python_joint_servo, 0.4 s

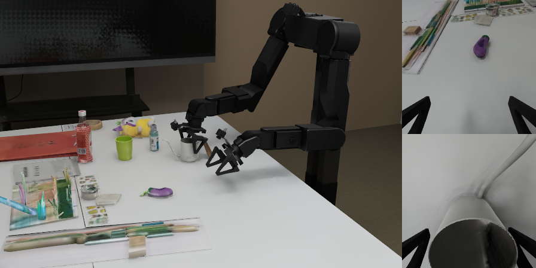R joints -30 -1 31 -67 -12 -18 82, 612 -51 56, 21 4 -98, 18 -98 0, 99. L joints 7 -8 -1 87 1 1 -35, 617 259 93, 86 7 -51, 1 -99 -11, 99. Torso joints 40. Base. Camera 1134 1698 779, -29 -89 -34, -95 31 0
right.servo_j([-0.520, -0.023, 0.533, -1.170, -0.217, -0.319, 1.428])
right.gripper.move(0.099)
left.servo_j([0.117, -0.132, -0.010, 1.520, 0.020, 0.009, -0.603])
left.gripper.move(0.099)
torso.move(0.040)
base.move(0.000, 0.000, 0.000)

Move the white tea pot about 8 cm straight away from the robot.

right.servo_j([-0.526, -0.021, 0.534, -1.164, -0.217, -0.319, 1.427])
